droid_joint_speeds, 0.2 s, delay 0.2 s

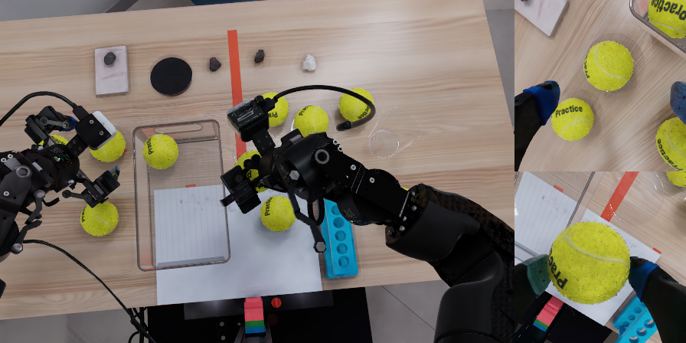R joints 42 29 -60 103 53 -29 -78, 275 -23 175, 20 29 -94, 50 -85 -16, 62. L joints -31 -54 49 75 -29 -28 31, 354 245 114, 47 -19 -86, -77 -57 -29, 92. Camera 128 -10 816, 22 -2 -97, -9 -100 0

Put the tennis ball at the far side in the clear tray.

[-0.08, -0.23, -0.12, -0.17, -0.09, -0.07, 0.09, 0.48, -0.16, -0.02, 0.28, -0.07, -0.08, 0.07, -0.10, 0.00]
